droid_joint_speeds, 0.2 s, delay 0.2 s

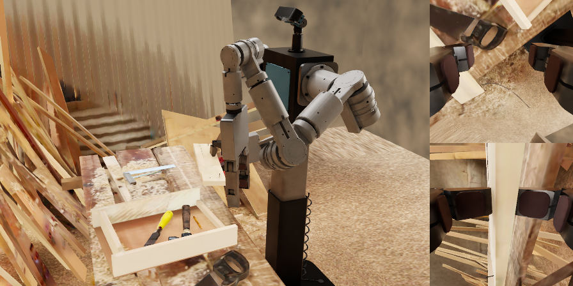R joints 69 -60 3 90 -99 -95 25, 290 -310 79, 99 -5 -15, -15 -5 -99, 3. L joints -149 -73 112 -106 -70 149 -22, 437 441 266, -9 -2 -100, -66 -75 7, 102. Camera 948 1614 908, -32 -88 -34, -94 34 0

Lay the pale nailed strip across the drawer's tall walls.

[0.00, 0.00, 0.00, 0.01, -0.10, -0.06, -0.09, 1.00, 0.00, 0.00, 0.00, 0.00, 0.00, 0.00, 0.00, 0.00]
